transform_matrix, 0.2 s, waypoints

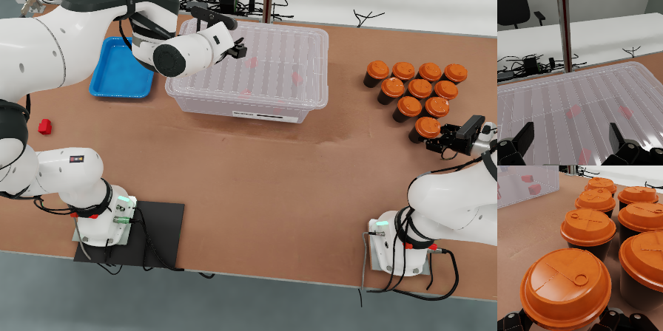R 395 -670 53, 56 59 -58, 72 -69 -1, 73. L 482 114 359, 77 -26 -58, -32 -95 0, 89. Camera -202 -2 1038, 37 2 -93, 9 -100 1
right matrix: 0.407 0.725 0.556 0.395 0.419 -0.689 0.591 -0.670 0.811 -0.008 -0.584 0.053; gripper: 0.073
left matrix: 0.547 -0.323 0.772 0.482 -0.186 -0.946 -0.264 0.114 0.816 0.000 -0.578 0.359; gripper: 0.089

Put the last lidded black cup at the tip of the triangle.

right matrix: 0.395 0.722 0.568 0.404 0.418 -0.692 0.588 -0.674 0.818 0.005 -0.575 0.047; gripper: 0.033
left matrix: 0.545 -0.319 0.776 0.482 -0.181 -0.948 -0.262 0.114 0.819 0.003 -0.574 0.360
